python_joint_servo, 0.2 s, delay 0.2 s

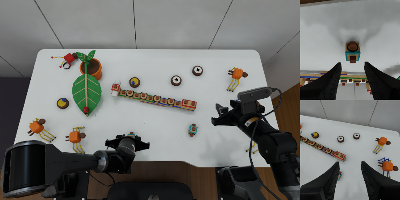R joints 3 41 -34 7 42 -11, 221 -264 252, 70 17 -69, 23 -97 0, 45. L joints -77 100 -37 51 39 65, 154 71 62, 50 -5 -87, 9 100 -1, 46. Camera -1 -1 854, 38 -1 -93, -2 -100 1
right.servo_j([0.048, 0.711, -0.602, 0.125, 0.726, -0.194])
right.gripper.move(0.045)
left.servo_j([-1.346, 1.742, -0.654, 0.885, 0.674, 1.127])
left.gripper.move(0.046)

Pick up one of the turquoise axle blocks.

left.servo_j([-1.317, 1.794, -0.650, 0.944, 0.637, 1.076])
